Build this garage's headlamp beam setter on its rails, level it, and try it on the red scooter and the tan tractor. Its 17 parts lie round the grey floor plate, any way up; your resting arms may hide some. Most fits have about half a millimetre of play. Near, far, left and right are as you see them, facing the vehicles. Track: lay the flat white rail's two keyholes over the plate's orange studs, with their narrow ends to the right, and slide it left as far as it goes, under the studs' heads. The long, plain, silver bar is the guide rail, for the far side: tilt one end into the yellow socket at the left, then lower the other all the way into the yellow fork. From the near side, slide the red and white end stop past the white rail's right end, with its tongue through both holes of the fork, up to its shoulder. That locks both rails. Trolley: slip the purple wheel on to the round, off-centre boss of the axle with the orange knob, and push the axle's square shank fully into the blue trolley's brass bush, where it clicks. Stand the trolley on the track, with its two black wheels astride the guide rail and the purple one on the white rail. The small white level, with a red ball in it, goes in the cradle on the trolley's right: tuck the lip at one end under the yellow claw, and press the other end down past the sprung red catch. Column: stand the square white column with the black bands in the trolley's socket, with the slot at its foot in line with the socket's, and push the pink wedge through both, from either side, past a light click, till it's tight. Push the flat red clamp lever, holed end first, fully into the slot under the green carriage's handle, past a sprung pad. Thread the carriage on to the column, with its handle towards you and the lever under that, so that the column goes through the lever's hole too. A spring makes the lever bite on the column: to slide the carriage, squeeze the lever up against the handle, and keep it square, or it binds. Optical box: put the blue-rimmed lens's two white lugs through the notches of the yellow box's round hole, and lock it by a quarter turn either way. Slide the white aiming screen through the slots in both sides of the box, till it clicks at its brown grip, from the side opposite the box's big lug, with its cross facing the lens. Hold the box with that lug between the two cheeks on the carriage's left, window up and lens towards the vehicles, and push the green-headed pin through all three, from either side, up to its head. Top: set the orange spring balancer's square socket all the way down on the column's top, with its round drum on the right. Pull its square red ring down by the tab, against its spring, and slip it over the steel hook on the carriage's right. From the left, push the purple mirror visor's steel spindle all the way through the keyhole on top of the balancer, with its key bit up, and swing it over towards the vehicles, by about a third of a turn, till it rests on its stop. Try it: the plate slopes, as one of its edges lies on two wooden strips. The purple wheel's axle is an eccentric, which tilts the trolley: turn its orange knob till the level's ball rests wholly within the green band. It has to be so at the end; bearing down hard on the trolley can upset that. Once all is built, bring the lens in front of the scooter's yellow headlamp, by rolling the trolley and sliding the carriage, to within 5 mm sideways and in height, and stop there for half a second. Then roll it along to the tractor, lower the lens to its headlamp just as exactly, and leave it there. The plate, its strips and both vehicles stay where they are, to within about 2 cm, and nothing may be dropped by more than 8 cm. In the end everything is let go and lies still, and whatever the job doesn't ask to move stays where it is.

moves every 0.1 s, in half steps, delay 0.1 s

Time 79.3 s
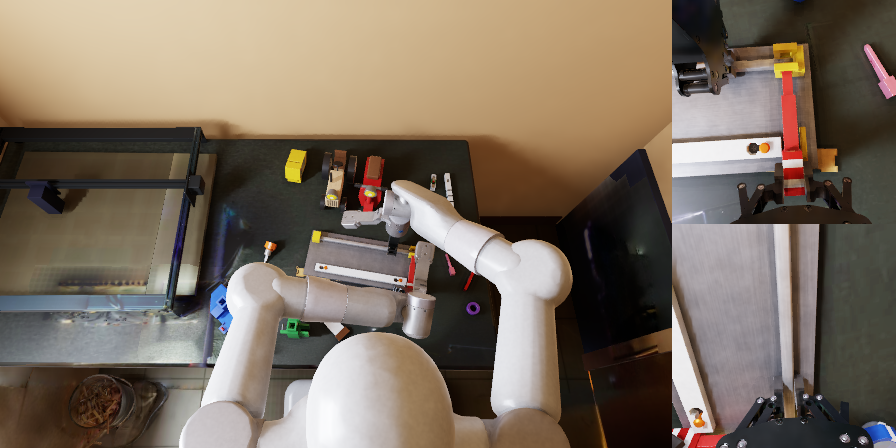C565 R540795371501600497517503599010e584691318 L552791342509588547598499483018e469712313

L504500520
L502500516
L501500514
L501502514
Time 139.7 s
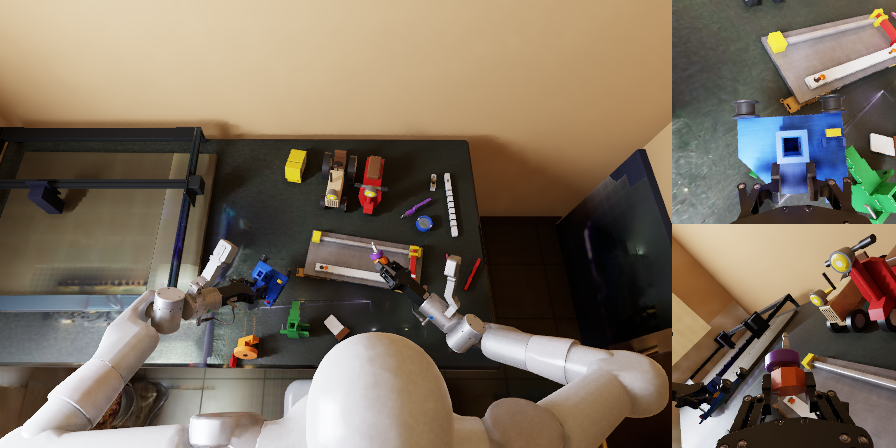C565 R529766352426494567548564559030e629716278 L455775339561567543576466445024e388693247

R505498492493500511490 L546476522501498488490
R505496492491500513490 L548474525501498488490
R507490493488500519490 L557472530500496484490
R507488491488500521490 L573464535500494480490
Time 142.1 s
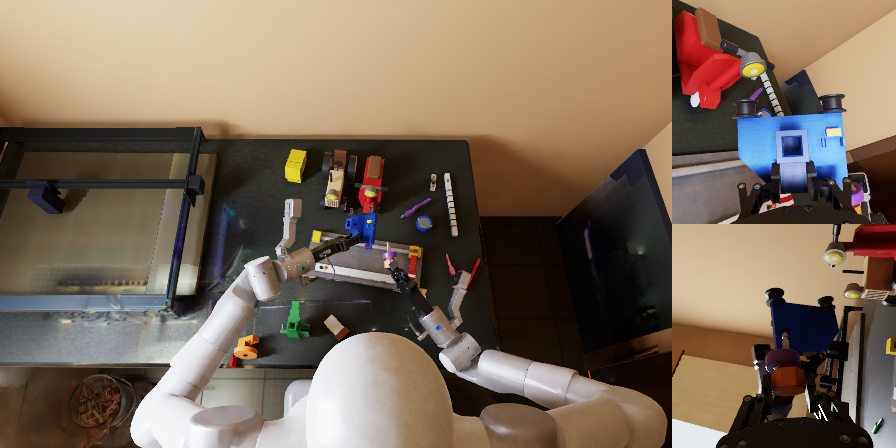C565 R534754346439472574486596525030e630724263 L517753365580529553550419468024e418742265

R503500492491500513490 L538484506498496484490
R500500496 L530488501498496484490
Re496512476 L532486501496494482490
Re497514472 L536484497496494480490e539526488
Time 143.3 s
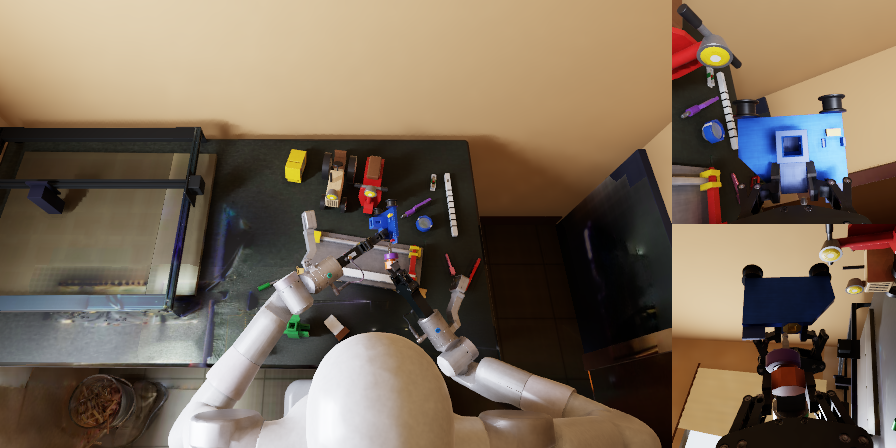C565 R534753345442471576478596520030e628729255 L531750365579508561526406479024e433752260

Re497506486 L507492493499500492490
Re497506486 L504492496
R502504498 L504492498
L504490498
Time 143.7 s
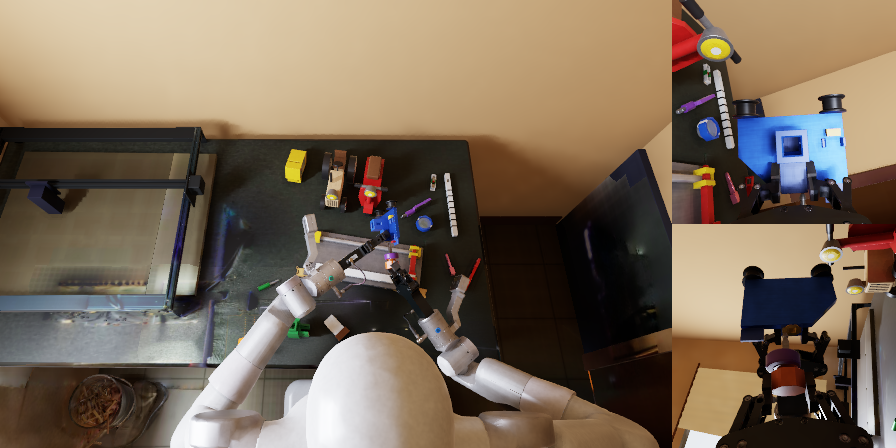C565 R535753345442471576479596520030e628730253 L532750364579506561523405481024e434753259

L502490498
L502490498
L502490498
L502490498
L502490498
L502490500
L502492500
L502496500
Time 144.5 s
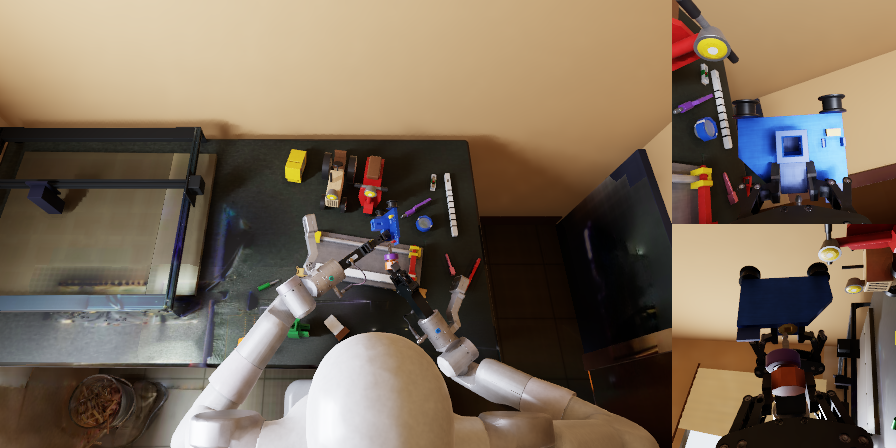C565 R535753344442471576478596520030e628730253 L532749364579505561522404480024e434753259

L502496500
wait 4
L502496500
L502496498
L503498492
L503502484
L502508478
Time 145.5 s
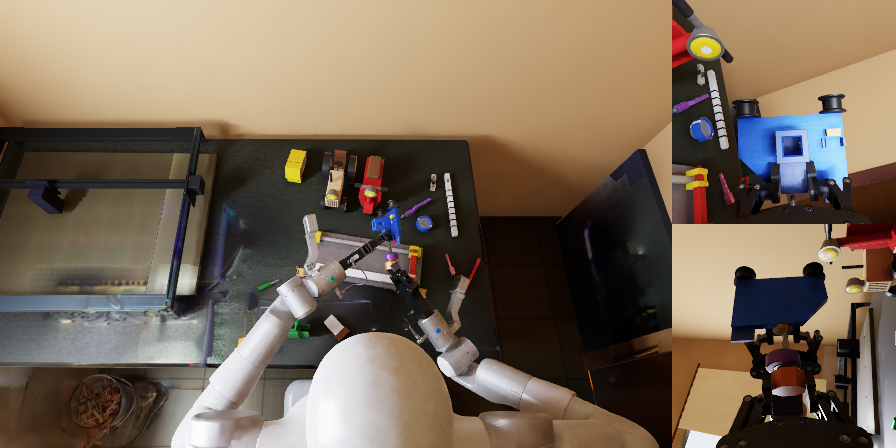C565 R535753344442471576478596520030e628730253 L533748363579504561521404480024e434753258

L502510476
L503506484
L503504484
L503504486
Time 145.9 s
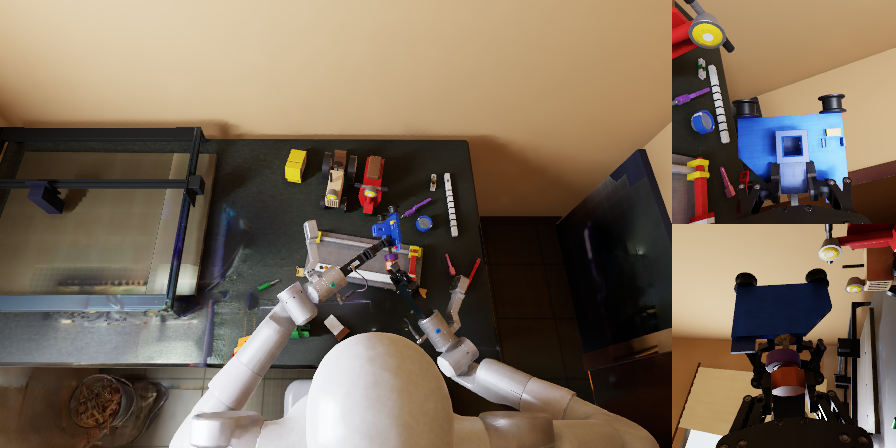C565 R534753344441471576478596520030e628730253 L533749360579505561521404480024e434753256

L503504484
L503504484
L503504484
L503504484
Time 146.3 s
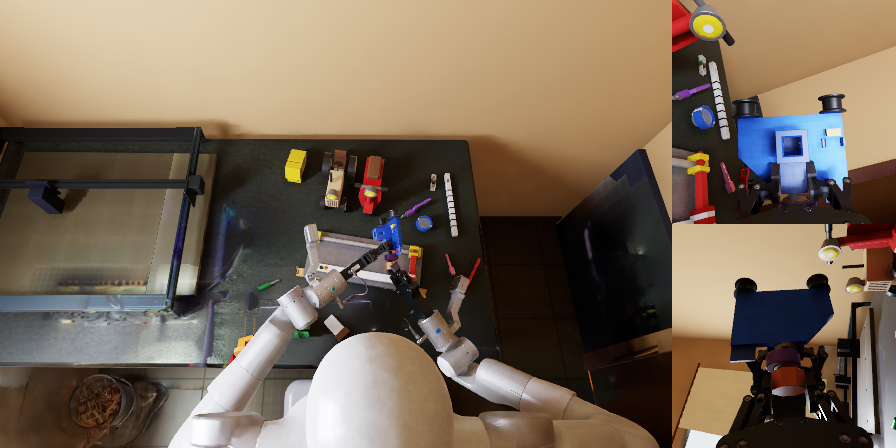C565 R534753344441471576478596520030e628730253 L533750357579505561522404480024e433753254

L501504486
L501502492
L502500496
hold
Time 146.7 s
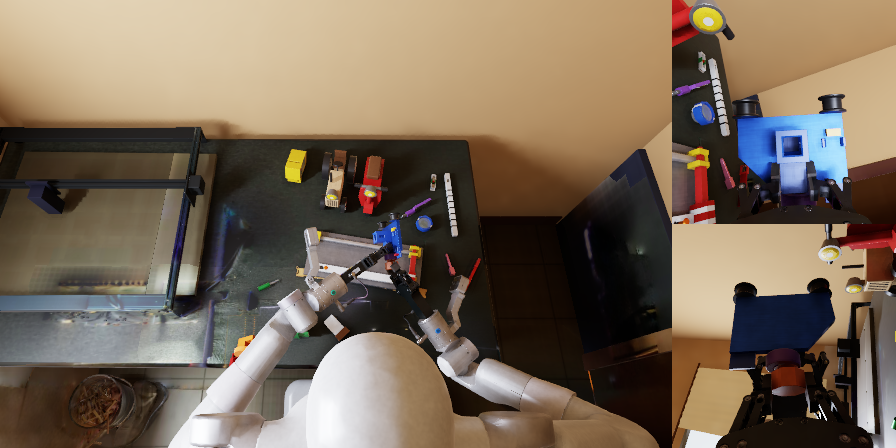C565 R534753344442471576478596520030e628730253 L533750356579505561522404480024e433753253

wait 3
R500500500500500500514
R500500500500500500510
R500500500500500500508
hold
hold
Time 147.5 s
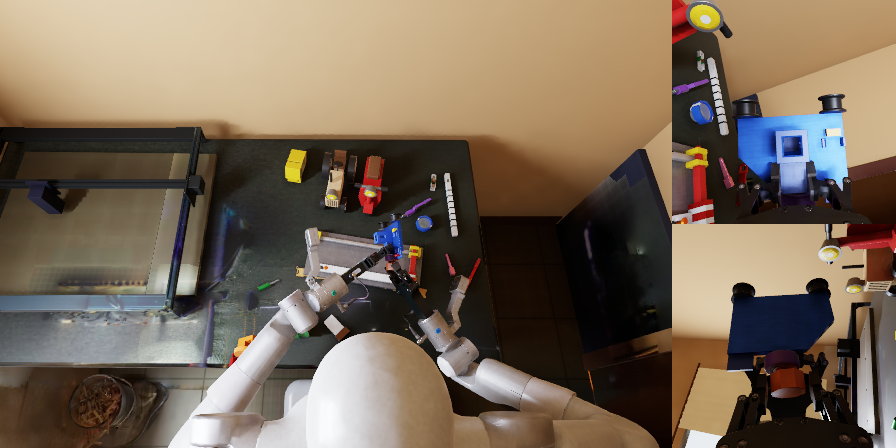C565 R535753344442471576478596520039e628730253 L534750355579505561521404480024e433753253

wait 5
R516508477 L494498501501502514490
R534518455 L492492503497502528490
R532522457 L491482505500502524490
R535512467498500484500 L489482507500502524490
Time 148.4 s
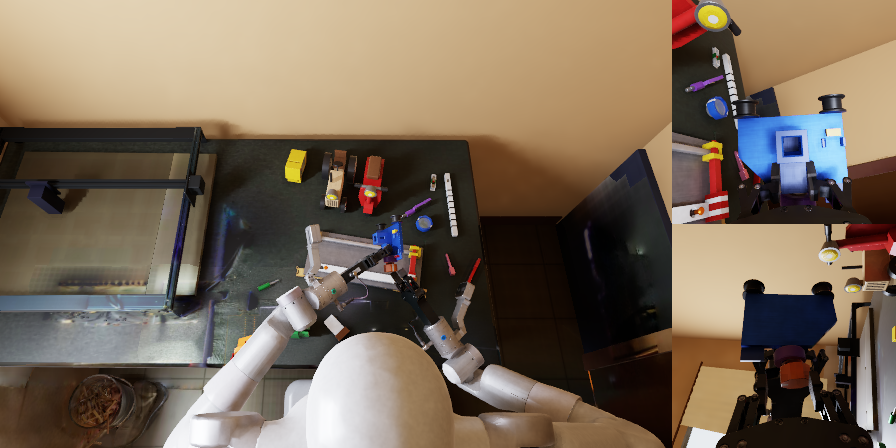C565 R539755340442470576478595521039e630727251 L533750355578516560533407482024e431752255

R543500470499500472500e539436472 L487490507497502534490
R553484487499502466500e544414476 L485488509498502538490
R556472503497502466500 L487490509501504536490
R551466509499502466500 L487502507498504538490
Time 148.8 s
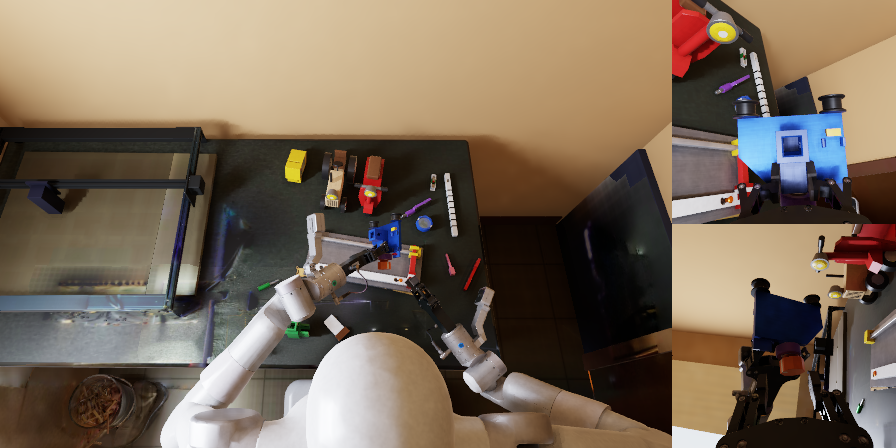C565 R547754336438483577497598519039e637715247 L530751356573536558554417484024e430750262

R547466510501502466500 L485508509498504538490e516492548
R526482504500500482500 L487510509498504538490e522492546
R508492501501498494500 L487516509497502536490
L487526511498502538490
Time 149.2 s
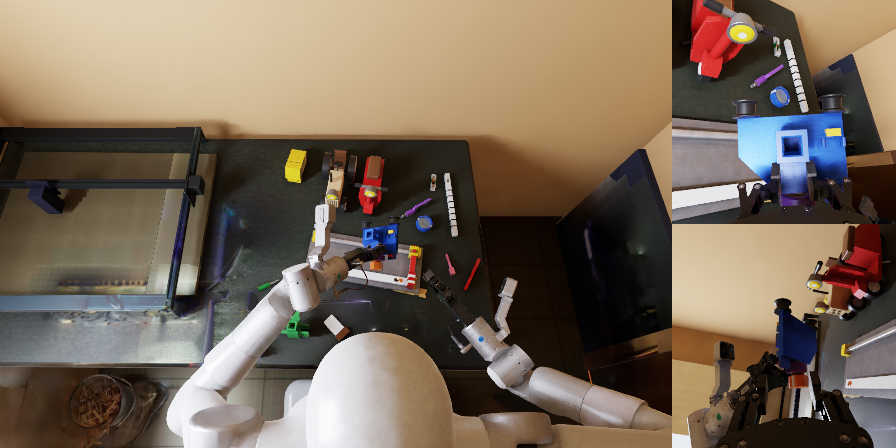C565 R555749338437494578514597519039e642700248 L526754357561557555575435484024e432748272

L487534509496502538490
L487540507496504540490
L487544507496504540490
L489552507496502540490
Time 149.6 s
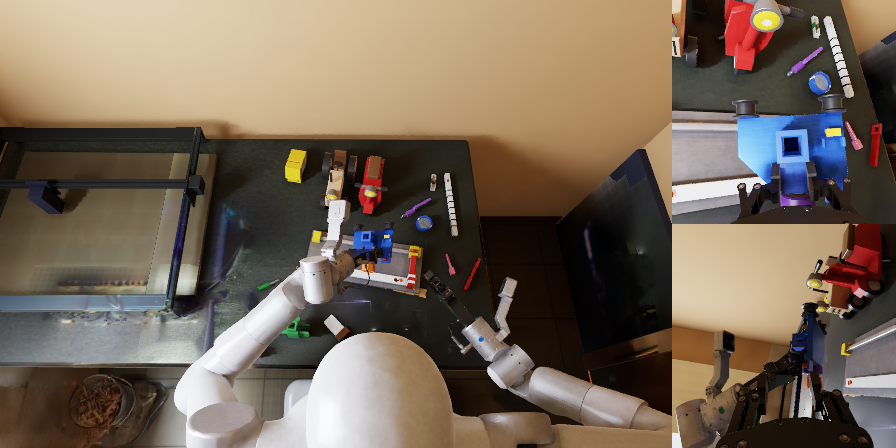C565 R555749338437494577514597519039e642699248 L523763358544573552589458485024e436746280

L489560507496502538490
L491558505497502534490e515480538
L493550505497502530490e509478537
L493538507500502524490
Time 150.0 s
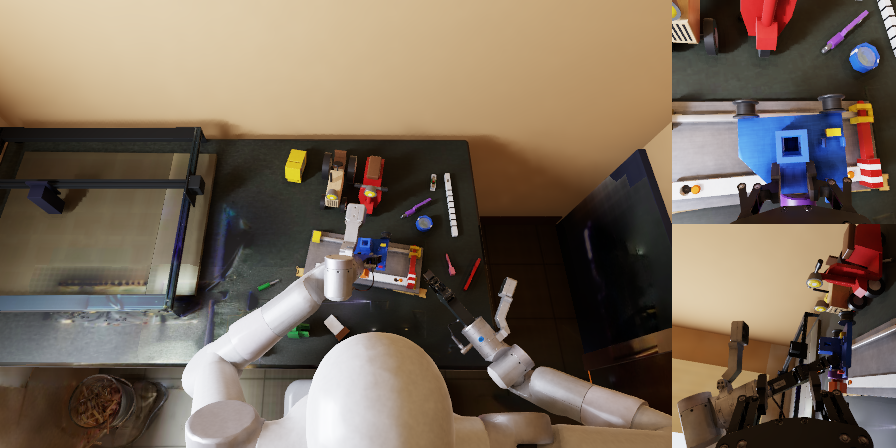C565 R555749338437494577514597519039e642699248 L521775359525583549597480484024e440743287

L493528505500500516490
Re499506490 L496524504499500514490
Re499506490 L493520505499500512490e493468535
R500508496 L491514509503500512490
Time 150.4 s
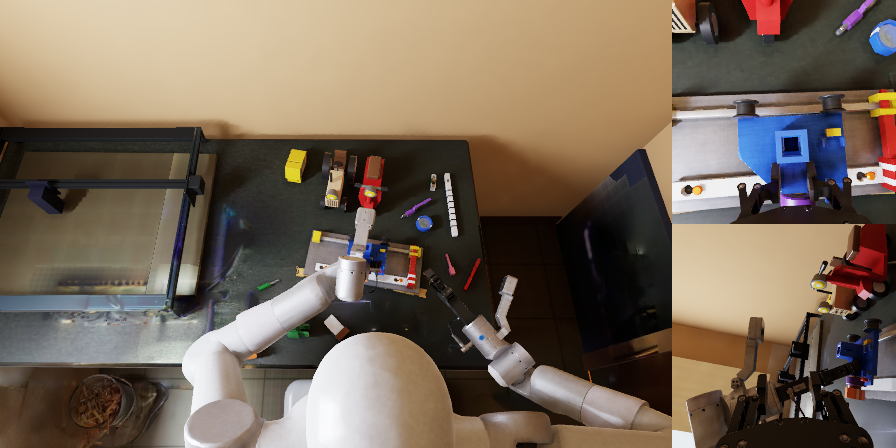C565 R555748339436493577514597521039e642700247 L522781358517586547598490483024e441740291

R498508496 L491512507501500510490
L494512503501500508490
L493510505501500508490
L495510506501498508490e500476522
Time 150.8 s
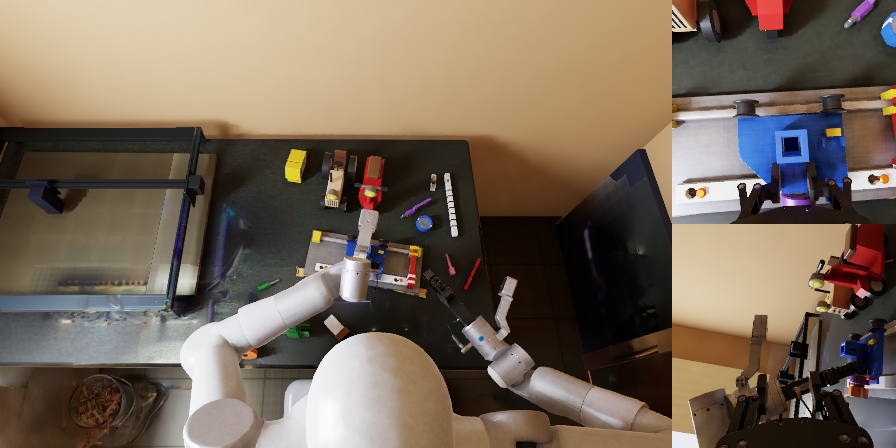C565 R555749338437493577514597520039e641700247 L521784359512587547598496482024e441737295

L495508508501498508490e500474524
L493502509
L493500507
L495498506
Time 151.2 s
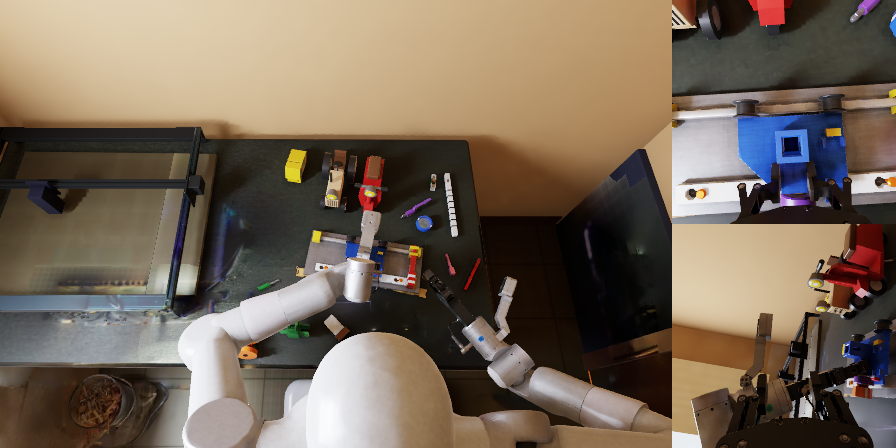C565 R555749338437494577514597520039e641700247 L521786359509588547598499483024e441734298

L495498506
L496498504
hold
hold
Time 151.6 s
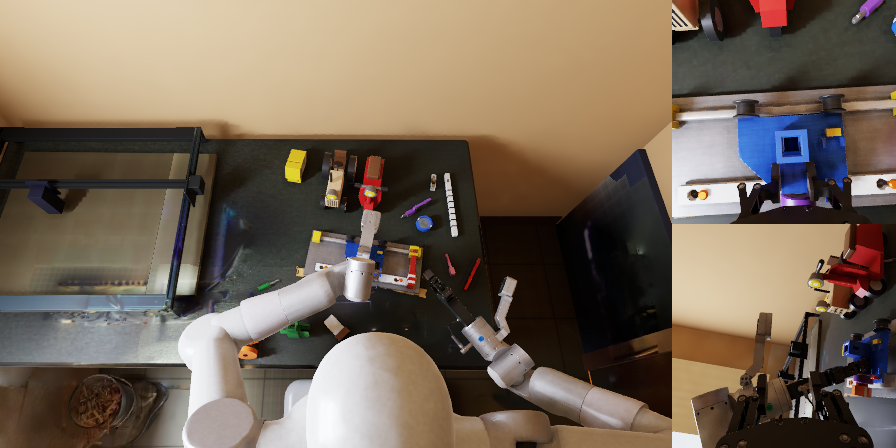C565 R555749338437494577514597519039e641700247 L520785359509588548599499483024e441733298

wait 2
L498498502
L498504502
L498510500e491478515
L498510500e488472519
L496508504
L498510504
L498512500
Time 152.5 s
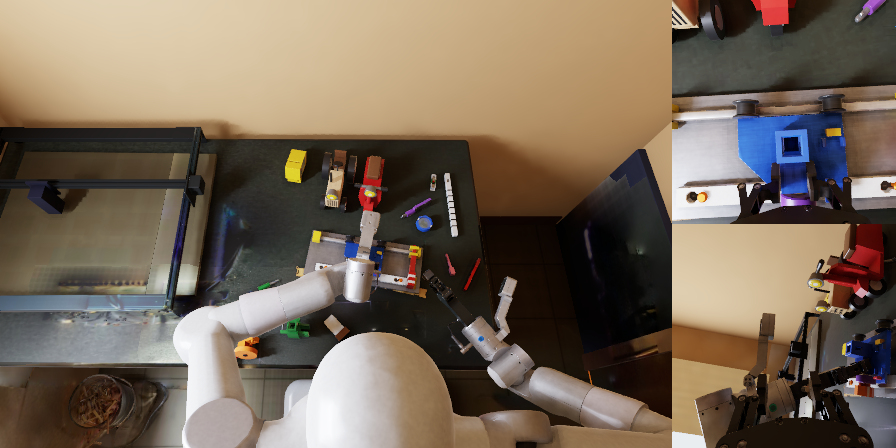C565 R555749338437494577514597519039e641700247 L520787360508587548599500483024e440730300

L498508498e495486510
L498506498e495486510
hold
hold
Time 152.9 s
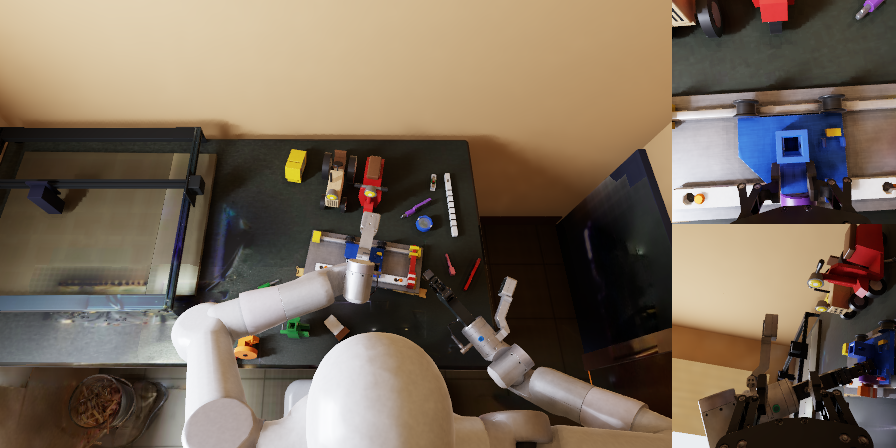C565 R555749338437494577514597519039e641700247 L520788359509587548599500483024e439728301

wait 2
L500500500500500500514
L500500500500500500508
L500500500500500500506
L500502498
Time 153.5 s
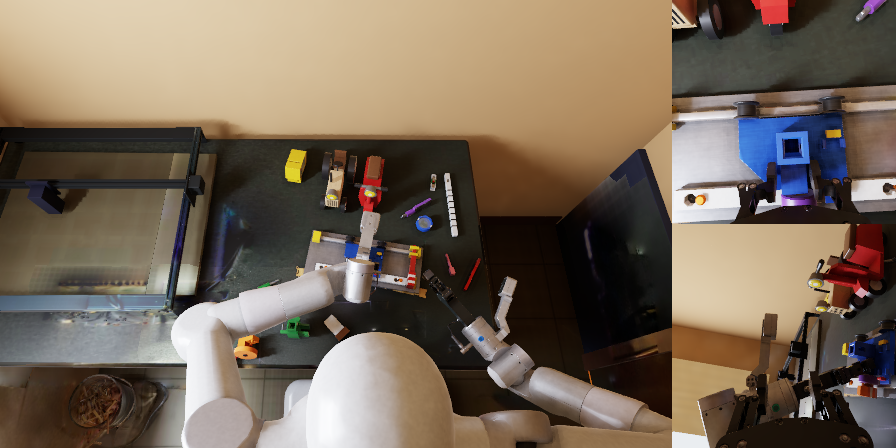C565 R555749338437494577514597519039e641700247 L520788360509587548599500483032e439728302

L500504498
L500502498
hold
L500502498
L500502498
L498502498
L498502498
hold
R506510521497502488490 L498476484
R510520541494504475490 L495450469
R510508541498504478493 L498452476
R510508547498502478500 L497474494e487448527
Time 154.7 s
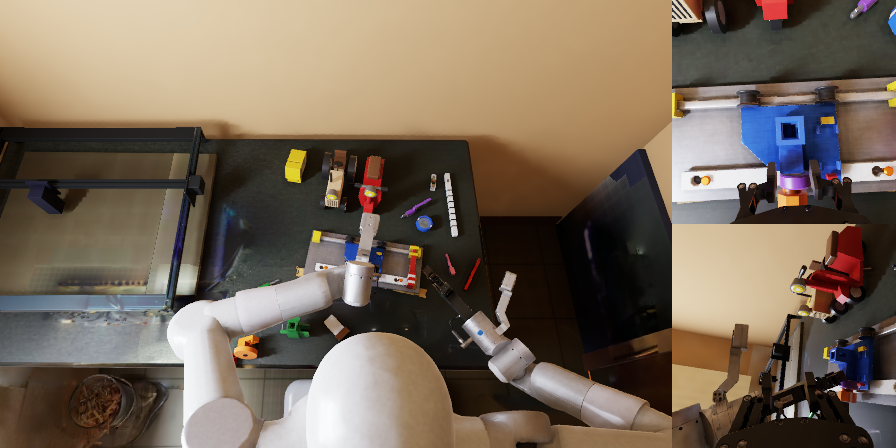C565 R556753342438503578524596516030e641700247 L520782356509588547599499484031e438726303

R514520560495504471500 L496494500e494458524
R513508549498504480500
R511506549498502482500
R514518560494504473500 Le501470514
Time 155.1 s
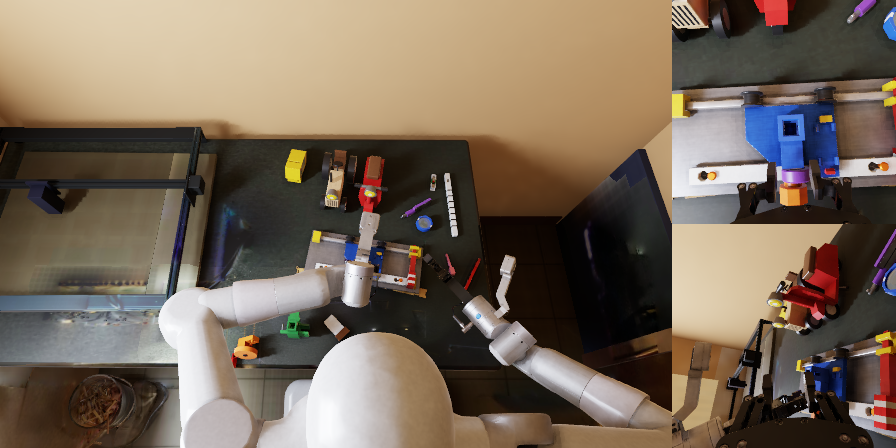C565 R558757351441517579540591511030e641701249 L519780356509587548599499483031e436718306

R513508557498504478500 Le500462520
R511506557500502480500 L497496506
R516518566496504476500
R514510562498504480500 Le503472512
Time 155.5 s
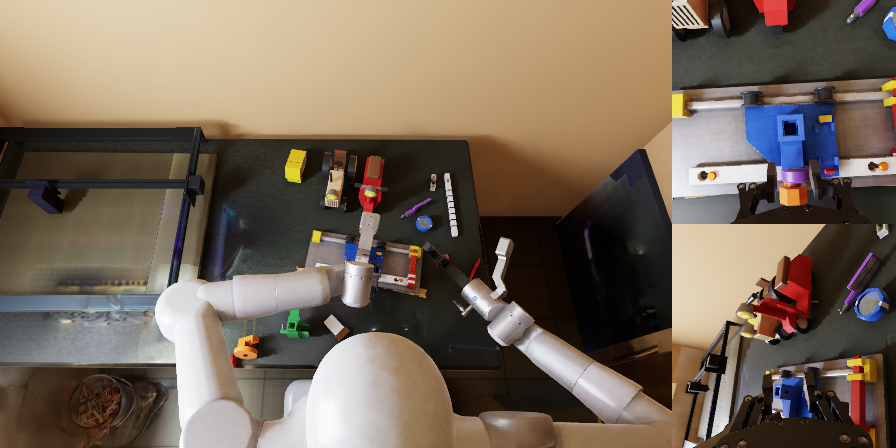C565 R560762362447530579556582506030e640706252 L519780356509587548599499483031e436714309

R510506561498504480500 Le502464516
R516516568496504476500 L498498504
R512512561498502480500e477546530
R510514561496504480500e473544536 Le505476511
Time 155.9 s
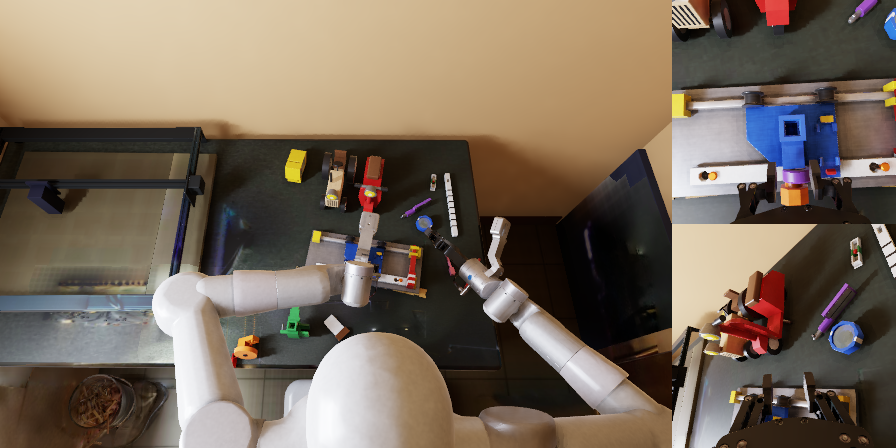C565 R564766373455542579570572502030e636714258 L519780356508587548599499484031e436709311

R514520568494506477500 Le505470513
R508512561496502480500 L500496504
R508512563498502480500
R514520568496504476500
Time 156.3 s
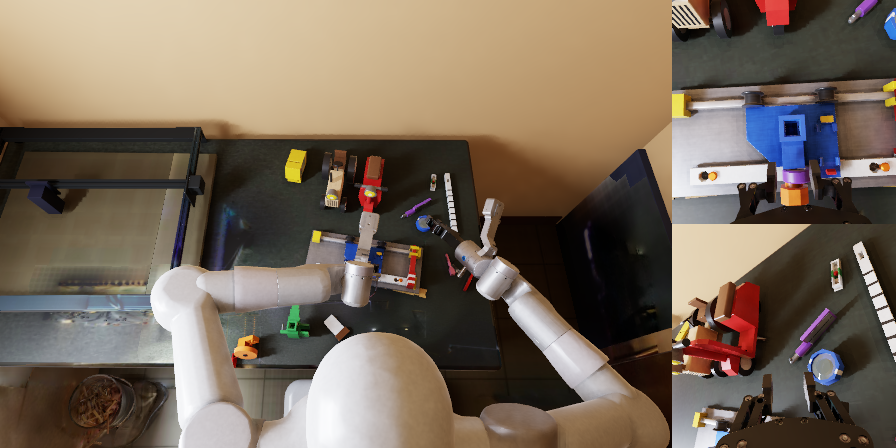C565 R567771385464552578580559497030e631721265 L519780356509587548599499484031e437706312

R509516557496504480500 Le505480507
R507514557496502478500 Le505476509
R510522563495504471500
R505514553496502480500
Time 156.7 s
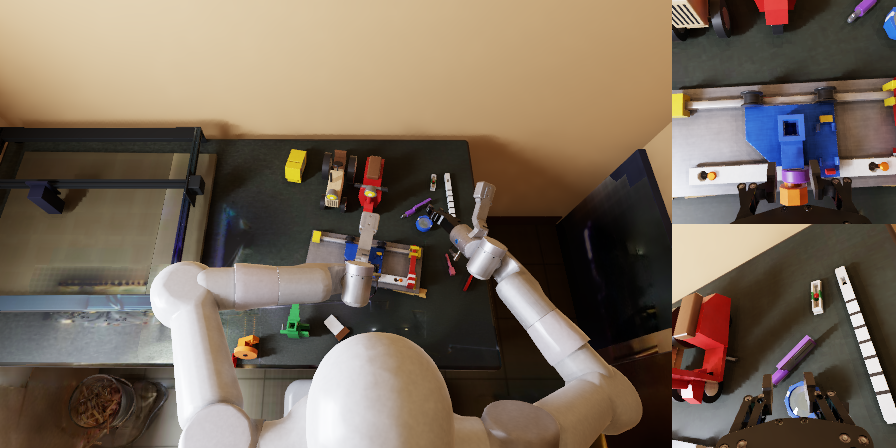C565 R570777396477560576590544493030e624725275 L519780356509587548599499483031e437703313

R503514553496502480500
R513522555492504473500
R502514542496502482500
R500508538498502482500e460508536 Le504484504
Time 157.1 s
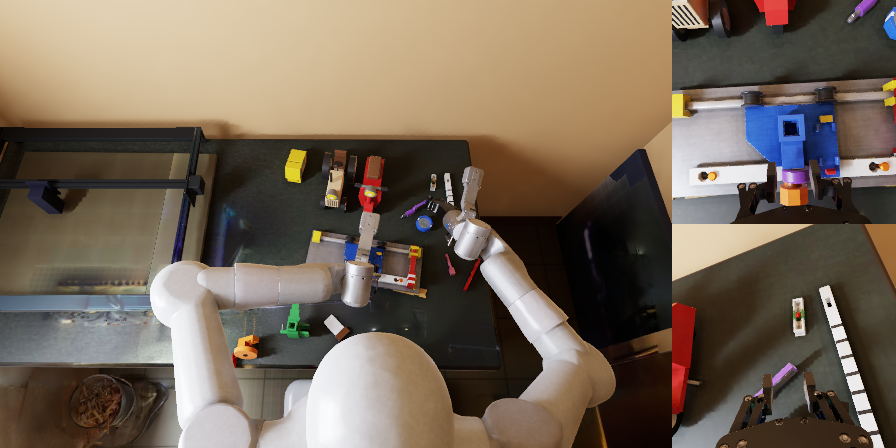C565 R572781406489566574595528489030e616726286 L519780356509587548599499483031e437703313

R507516533496504480500e459506534 Le505482507
R497512532496502484500
R502508524497502488500
R502506520497502488500
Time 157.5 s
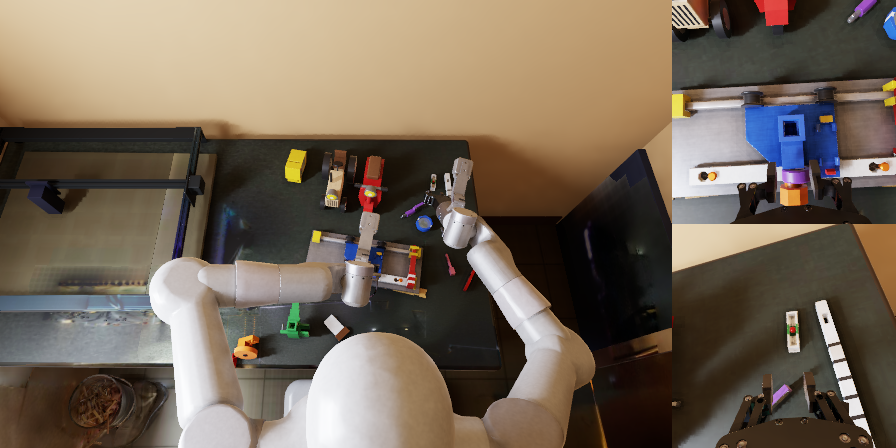C565 R573784412499569572598515487030e609727292 L519780356509587548599499483031e438701314

R502508516497502488500
R501506514497500488500
R501506512497500490500
R501506512497502490500
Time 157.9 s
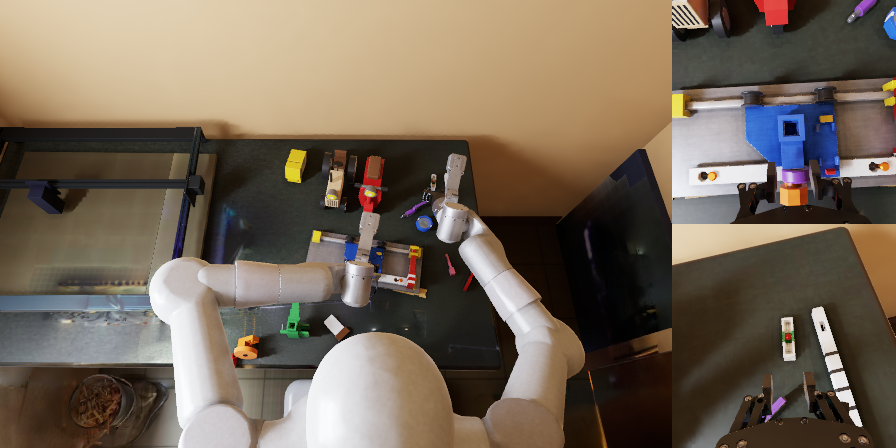C565 R574786414506571571599506486030e605726296 L519780356509587548599499483031e438701314

R503506512497502490500
R501504512499500492500
R501500508 Le504490502
Le504490502
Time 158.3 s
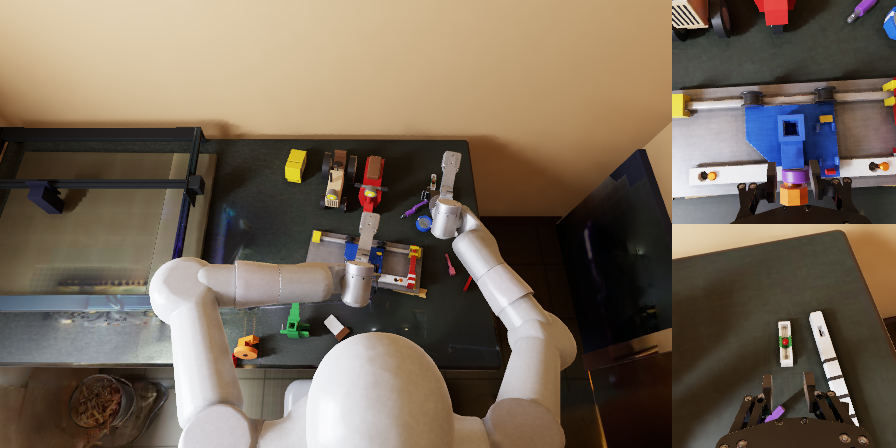C565 R574788416511571569599500485030e601726299 L519780356509587548599499483031e438700314

hold
hold
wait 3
R503516514
R506528525
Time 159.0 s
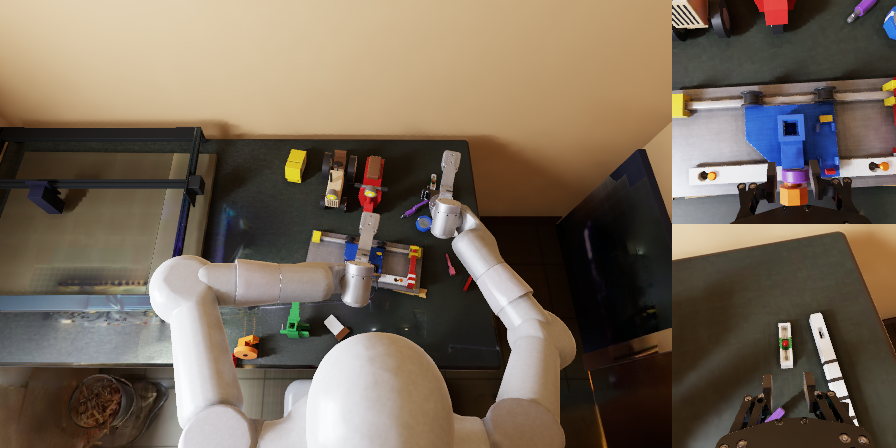C565 R574788417511571570599500485030e600725299 L519780356509587548599499483031e438699314

R504528526
R502520522
R501508514
R501508510
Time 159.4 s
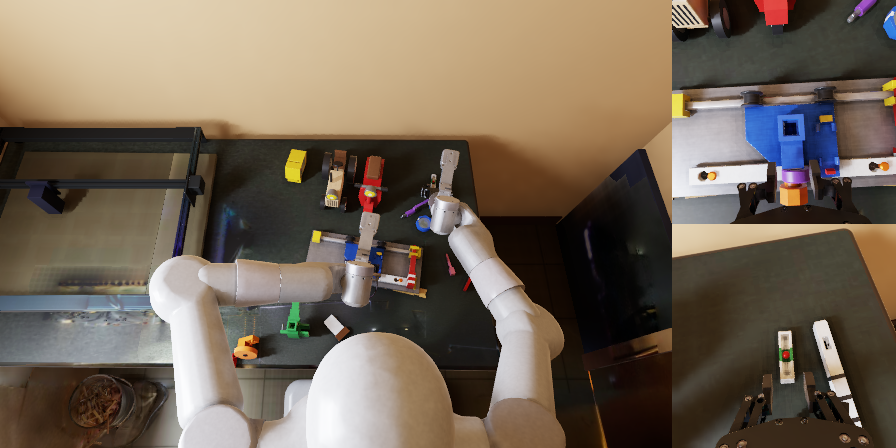C565 R575793421511571569599500485030e595725303 L519780356509587548599499483031e438699314

R501510512
R501512512
R501508510
R501506510
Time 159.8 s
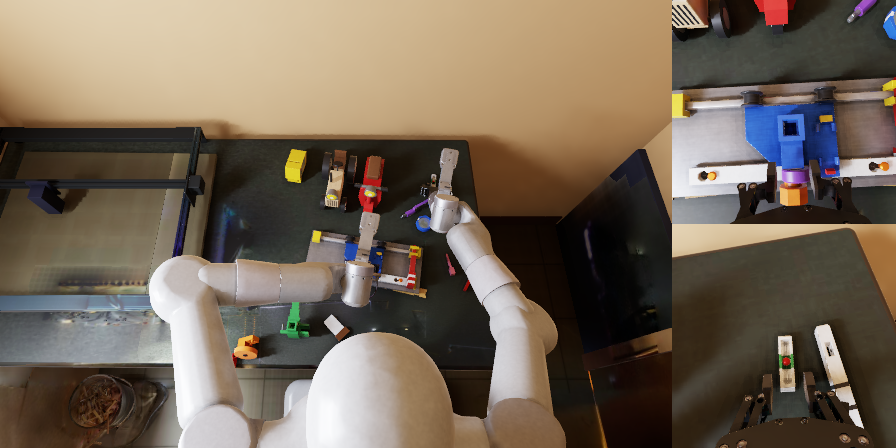C565 R575795423511571569599500485030e592724304 L519780356509587548599499483031e438699314

R501508510
R499506508
R500502504
R500502502500500500471
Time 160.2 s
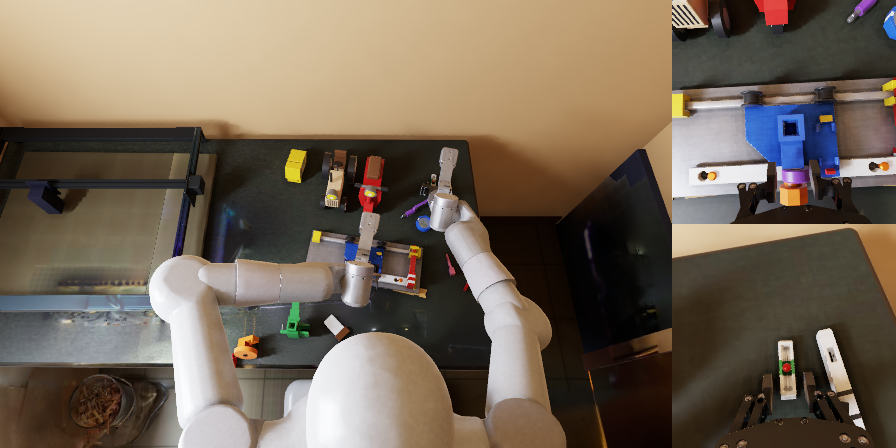C565 R575796425511571569599500485030e589724305 L519780356509587548599499483031e438699314

R500504502500500500471
R500502500500500500483
R500500500500500500488
R500500500500500500488
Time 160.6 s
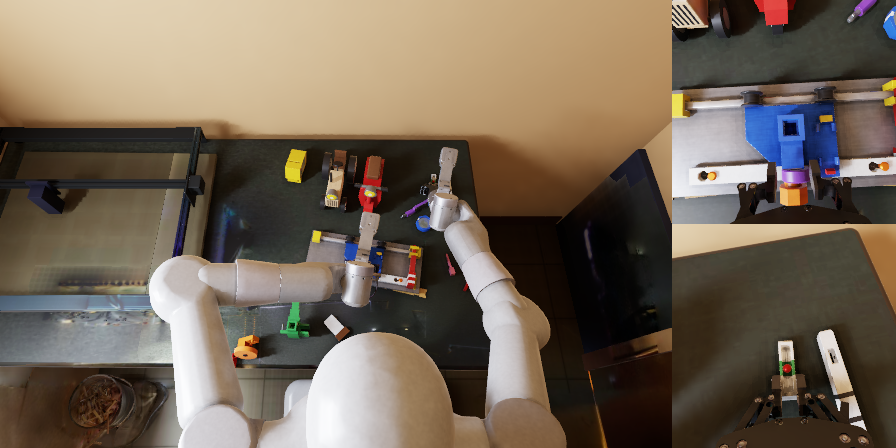C565 R575797425511571569599500485014e589723306 L519780356509587548599499483031e438699314

R500502500500500500488
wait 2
R500466498
R500430498
R502444502
R504476504
hold
